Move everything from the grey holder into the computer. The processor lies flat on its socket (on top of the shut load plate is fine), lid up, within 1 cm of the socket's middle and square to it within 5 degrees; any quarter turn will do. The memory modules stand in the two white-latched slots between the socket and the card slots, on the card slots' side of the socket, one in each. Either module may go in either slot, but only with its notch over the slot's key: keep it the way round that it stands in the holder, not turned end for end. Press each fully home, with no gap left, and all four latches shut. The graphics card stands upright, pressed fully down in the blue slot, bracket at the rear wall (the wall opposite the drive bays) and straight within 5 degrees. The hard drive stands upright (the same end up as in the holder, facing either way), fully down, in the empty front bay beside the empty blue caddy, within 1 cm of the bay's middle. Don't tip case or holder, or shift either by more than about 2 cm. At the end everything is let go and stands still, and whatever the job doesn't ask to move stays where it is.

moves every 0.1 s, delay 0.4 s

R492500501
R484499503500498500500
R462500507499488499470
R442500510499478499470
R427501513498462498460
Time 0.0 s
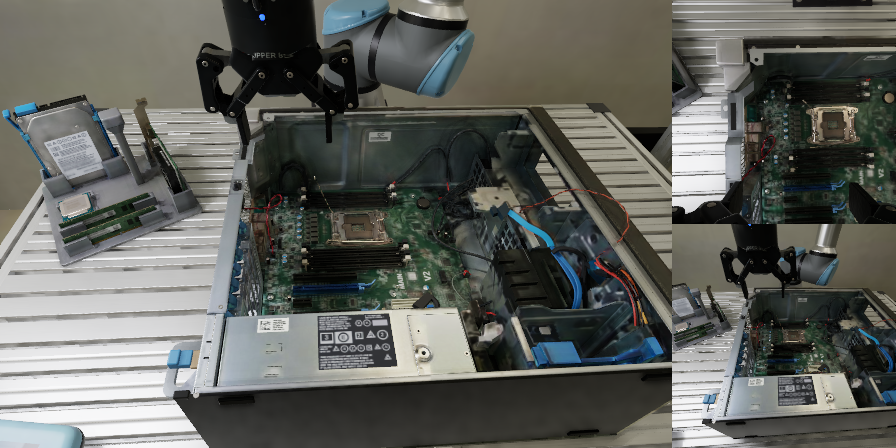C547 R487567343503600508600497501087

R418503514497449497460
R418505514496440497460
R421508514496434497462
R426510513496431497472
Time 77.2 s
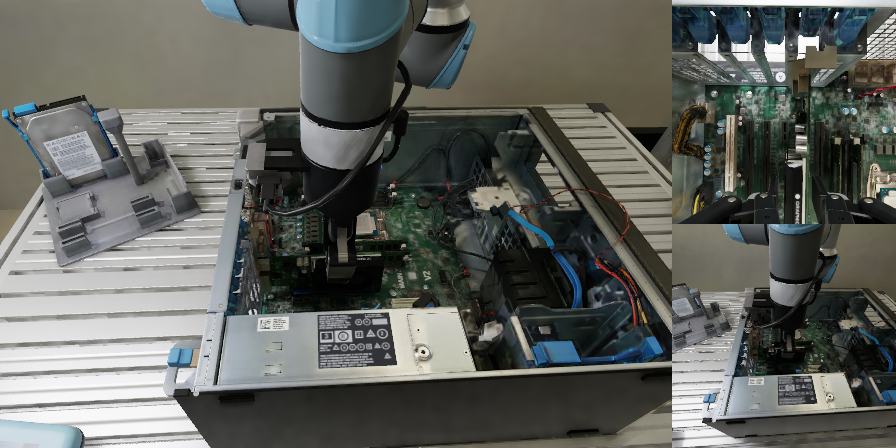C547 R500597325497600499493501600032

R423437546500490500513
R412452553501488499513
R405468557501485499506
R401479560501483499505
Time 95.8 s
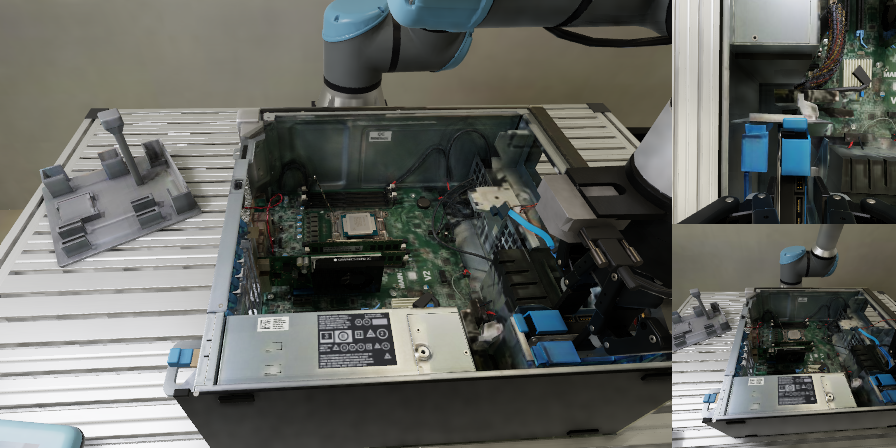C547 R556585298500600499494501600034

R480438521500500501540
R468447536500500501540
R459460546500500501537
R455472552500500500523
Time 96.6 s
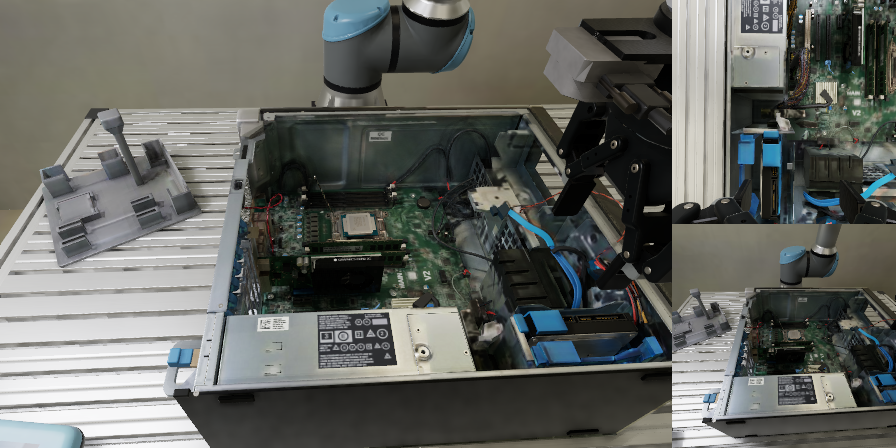C547 R549563305499600500494500600075

R493497507
R497498503
R498498501
hold
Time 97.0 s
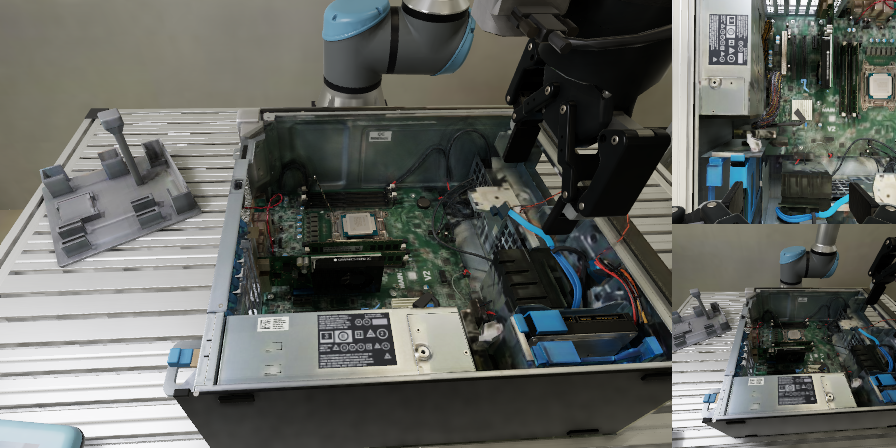C547 R541560314499600500494500600087

hold
hold
hold
hold
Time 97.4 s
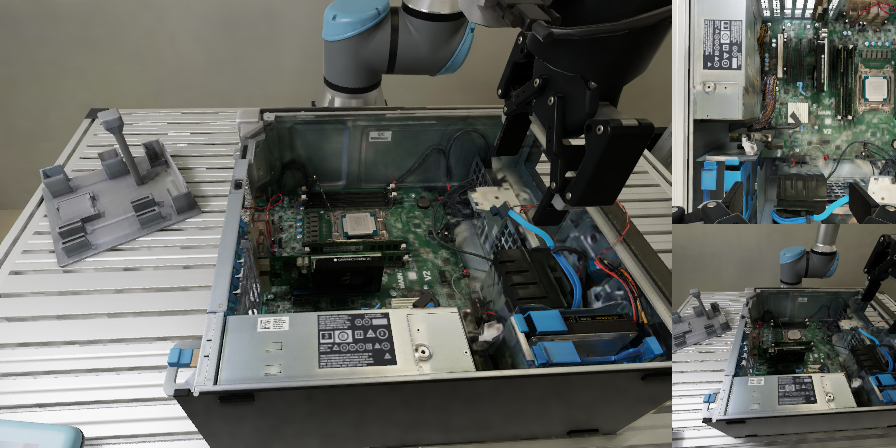C547 R540559315499600500494500600087

hold
hold
hold
hold
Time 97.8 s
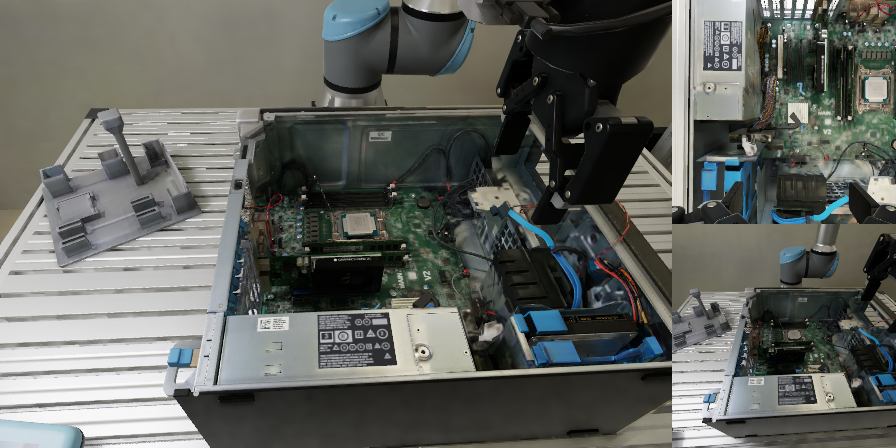C547 R540559316499600500494500600087

hold
hold
hold
hold
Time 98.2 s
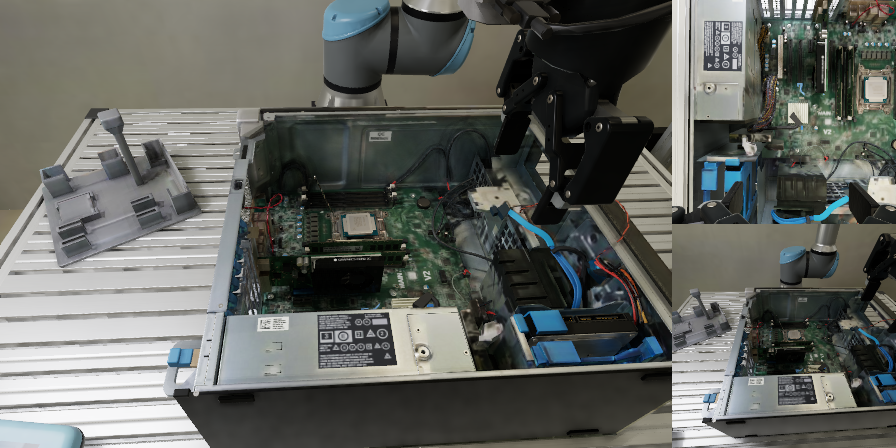C547 R540559315499600500494500600087

hold
hold
hold
hold
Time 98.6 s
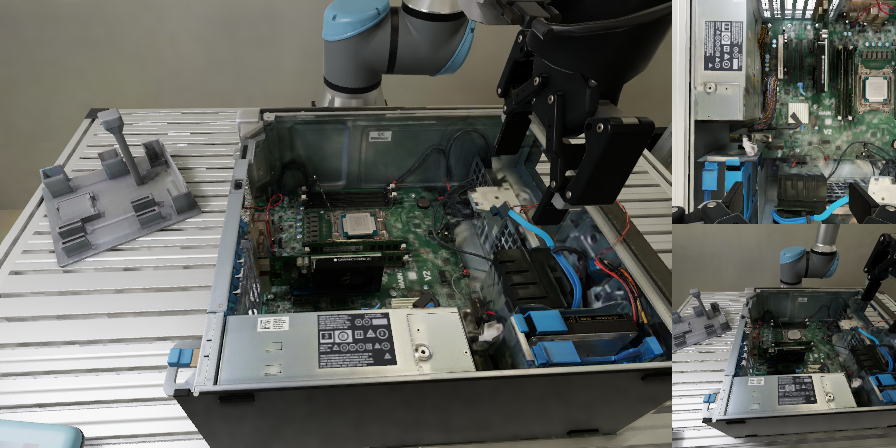C547 R540559315499600500494500600087

done
